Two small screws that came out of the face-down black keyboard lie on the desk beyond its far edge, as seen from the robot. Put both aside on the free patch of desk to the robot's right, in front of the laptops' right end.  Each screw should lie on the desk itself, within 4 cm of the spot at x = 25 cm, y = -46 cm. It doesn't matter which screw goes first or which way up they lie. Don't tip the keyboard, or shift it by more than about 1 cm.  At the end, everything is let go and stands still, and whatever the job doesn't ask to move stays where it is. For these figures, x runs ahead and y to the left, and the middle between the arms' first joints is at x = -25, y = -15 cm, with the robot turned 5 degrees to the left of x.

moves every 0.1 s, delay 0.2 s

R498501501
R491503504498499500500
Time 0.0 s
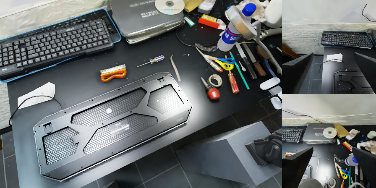C567 R556548340470565569592501539086 L413551275469564571591498542087

R480508508494498500500
R470511512492498500500
R461517514490497499500
R453523514489497498500
R445529512488497498500
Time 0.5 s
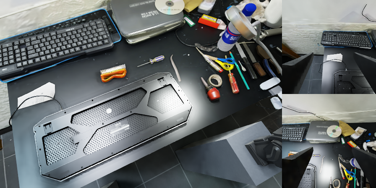C567 R542555344468574559591506542086 L413551275469564571591498542087

R439536508487497497500
R435543503487497495500
R434548497487497494500
R436552491488497493500
R440554485490497493500
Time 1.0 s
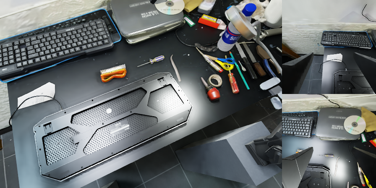C567 R514574346471587541589508545086 L413551275469564571591498542087

R444554480491497493500
R451552477492497492500
R460547477494498493500
R470539479496499494500
R478530483497499496500
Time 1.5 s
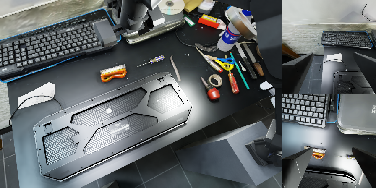C567 R488601335482595525587504549086 L413551275469564571591498542087

R487517490498499497500
R495506497
hold
hold
hold
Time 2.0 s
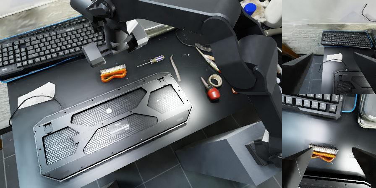C567 R482609330486597522587501550086 L413551275469564570591498542087

hold
R499504501500500500460
R499511502500500499460
R498512503500500499460
R498512502499500499468
R498509502499501500489
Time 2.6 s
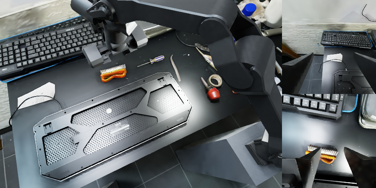C567 R482612331487597522587500550028 L413551275469564570591498542087

R498508502500501500495
R498507503500500500505
R499508502
R499506501
R499506500
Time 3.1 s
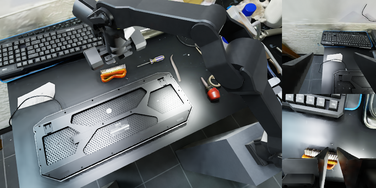C567 R481616332488597522587500549018 L413551275469564570591498542087

R499505500500500499500
R500504501
R499503500
R499504501
R499504501
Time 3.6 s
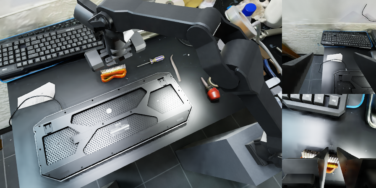C567 R481619332489597521587500549018 L413551275469564570591498542087

R499504501
R499505500
R499504501
R500504501
R499504500
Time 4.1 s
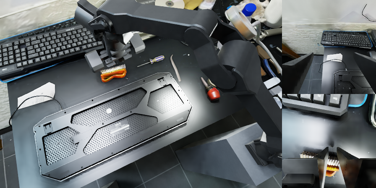C567 R481621333489597521587500549018 L413551275469564570591498542087

R499505501
R500504501
hold
hold
hold
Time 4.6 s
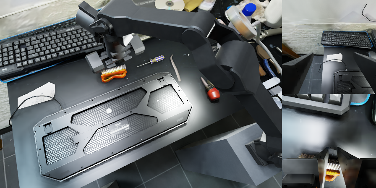C567 R481623333489597521587499549018 L413551275469564570591498542087

hold
R499499501
R498500501
R498502501
R499503502
R499503501
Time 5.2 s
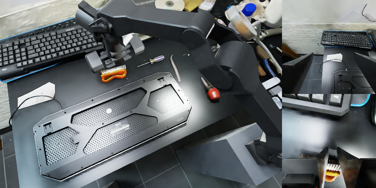C567 R480623333489597521587500549018 L413551275469564570591498542087

R499503501
R500504500
R500500500
R500500500
hold
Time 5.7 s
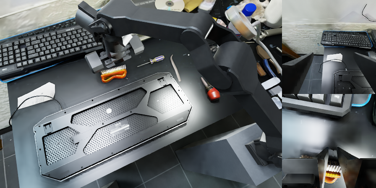C567 R480623333488597522587500549018 L413551275469564570591498542087

R500502500
hold
R500501500
R500500500500500500489
R500500500500500500489
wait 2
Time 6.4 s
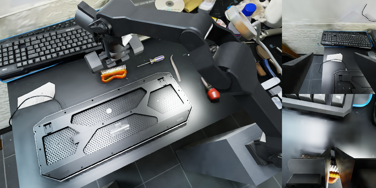C567 R479623333488597521587500549005 L413551275469564570591498542087

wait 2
R501495498
R502489498
R501480498503500505500
R499472499507500511500
R498471499509500513500
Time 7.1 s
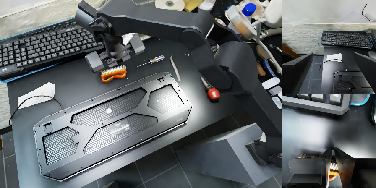C567 R481620333488597522587500549006 L413551275469564570591498542087

R499471499509500513500
R499471499509500513500
R499471499509500513500
R499481499506500508500
R499492500502500503500
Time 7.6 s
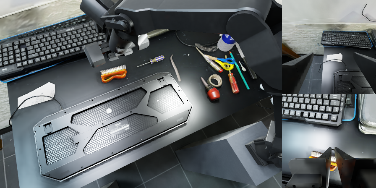C567 R480607333467587536586512550006 L413551275469564570591498542087

hold
R499498500
R499498499
hold
hold
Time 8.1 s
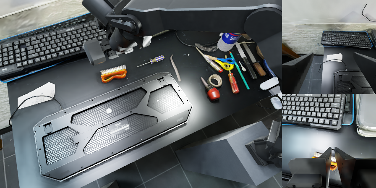C567 R480605332465586538586513550006 L413551275469564570591498542087

R502500503500499499500
R510502511500498497500
R522506522500497494500
R534511531499495491500
R544513537497493489500
R553514540496492488500
R560515540495491488500
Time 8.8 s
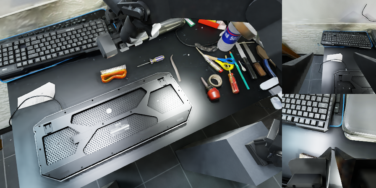C567 R492608344472590534583505555006 L413551275469564570591498542087

R565515538494490490500
R568514534493490491500
R570512530492490493500
R566510523492490495500
R561510517493490497500
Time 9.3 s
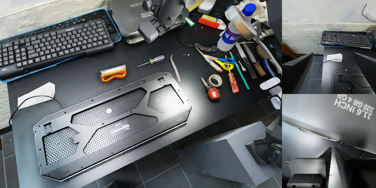C567 R525614362482597519573500568006 L413551275469564570591498542087

R555508512494492498500
R545505508495493500500
R532504504496495500500
R519502503498497500500
R508502501
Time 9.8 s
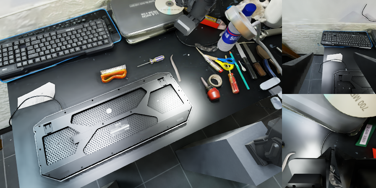C567 R550617368482598507564506577006 L413551275469564570591498542087

hold
hold
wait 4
R500505500
R500514500
R500518499
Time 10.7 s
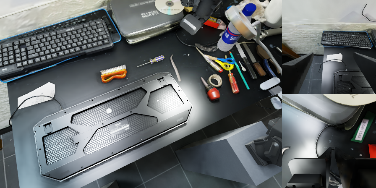C567 R552618368482598506564507577006 L413551275469564570591498542087

R500511500
R500502500
hold
hold
hold
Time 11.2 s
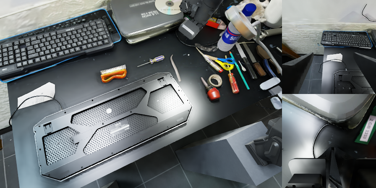C567 R552623368482598506563507577006 L413551275469564570591498542087

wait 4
R500500500500500501511
R499500500499500501511
R499490501500500501506
R500481501
R501471500
R501464500
R500477500
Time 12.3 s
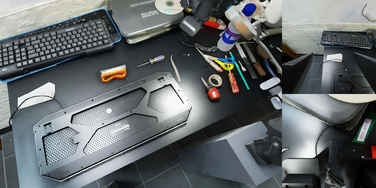C567 R552616368481598506563508577016 L413551275469564570591498542087

R500493499
hold
hold
hold
hold
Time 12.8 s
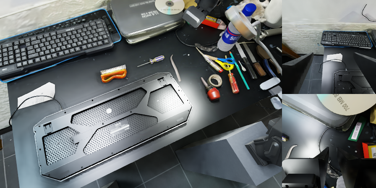C567 R552610368481598506563508577016 L413551275469564570591498542087

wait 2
R494500498
R477501491499500499500
R456503480499501498500
R437505468499501497500
R426506456499502497500
R420505445500502497500
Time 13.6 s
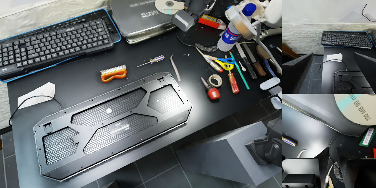C567 R537612361483598505564507577016 L413551275469564570591498542087

R423506436501502497500
R429505432502502498500
R440504432502502499500
R453503438502502500500
R468503451
